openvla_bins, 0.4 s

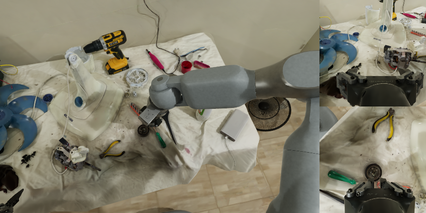R -62 78 873, -28 40 87, -75 -66 6, 14. L -473 247 644, 13 -38 92, 99 15 -8, 102. Camera 846, 0 -51 -86

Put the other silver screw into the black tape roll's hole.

158 99 145 125 130 98 35 128 128 128 128 128 128 255
